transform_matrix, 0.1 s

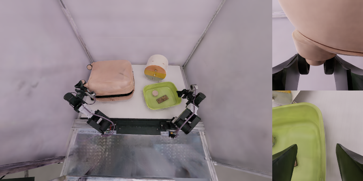R 304 -405 132, 93 27 -25, 21 -95 -22, 64. L 285 484 256, 98 -19 -8, -8 -1 -100, 48. Camera -165 19 969, 49 1 -87, 2 -100 0
right matrix: 0.296 0.213 0.931 0.304 -0.151 -0.952 0.266 -0.405 0.943 -0.219 -0.249 0.132; gripper: 0.064
left matrix: -0.191 -0.081 0.978 0.285 -0.981 -0.014 -0.193 0.484 0.029 -0.997 -0.077 0.256; gripper: 0.048

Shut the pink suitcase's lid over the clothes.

right matrix: 0.295 0.214 0.931 0.304 -0.149 -0.952 0.266 -0.405 0.944 -0.217 -0.249 0.132
left matrix: -0.154 -0.057 0.986 0.265 -0.988 -0.009 -0.155 0.480 0.018 -0.998 -0.055 0.235; gripper: 0.004
